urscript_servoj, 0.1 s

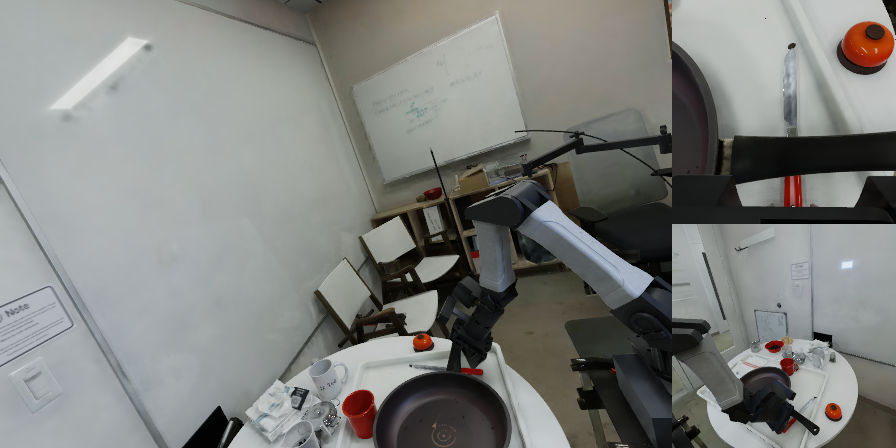R joints -39 132 53 26 -16 -21, 341 -234 48, 62 -15 -77, -22 -97 0, 31. Camera 212 572 709, 41 -89 -20, -88 -33 -35
servoj([-0.6793, 2.3052, 0.9193, 0.4533, -0.2814, -0.3591])
rq_move(150)

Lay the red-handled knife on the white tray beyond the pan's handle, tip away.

servoj([-0.6777, 2.3573, 0.9421, 0.4851, -0.2757, -0.3518])
rq_move(149)
